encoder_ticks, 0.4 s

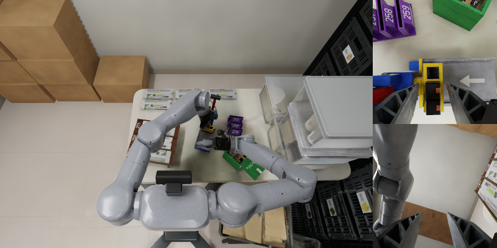R joints -25 -14 -12 -102 113 33 62, 310 -102 273, 1 100 8, 26 7 -96, 29. L joints 6 -104 6 -31 -23 23 -72, 476 -168 151, -7 -29 -96, -95 31 -3, 35. Camera -91 -32 1212, 48 -1 -88, -1 -100 1
1766,1886,1917,890,3338,2423,2756,29,2121,861,2113,1696,1790,2308,1225,35

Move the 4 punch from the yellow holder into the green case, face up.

1766,1886,1917,890,3338,2423,2756,30,2123,860,2113,1698,1790,2307,1225,0
